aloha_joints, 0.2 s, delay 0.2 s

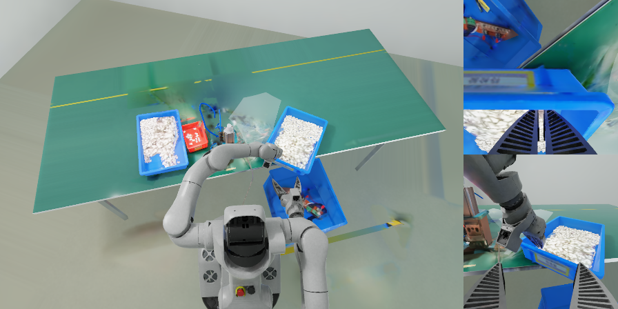R joints -129 2 8 -163 4 -16 6, 332 -256 172, 92 1 -38, 2 -100 2, 119. L joints -44 -17 126 -61 32 -16 -36, 575 -253 53, 48 -27 -83, 49 87 0, 8. Camera -187 48 1417, 48 -2 -87, -5 -100 -1
[-0.763, -0.292, 2.206, -1.065, 0.558, -0.271, -0.630, 0.07, -2.247, 0.041, 0.142, -2.844, 0.070, -0.285, 0.111, 0.99]

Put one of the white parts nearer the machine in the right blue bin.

[-0.723, -0.296, 2.194, -1.034, 0.605, -0.277, -0.625, 0.17, -2.247, 0.041, 0.142, -2.844, 0.070, -0.285, 0.111, 0.99]
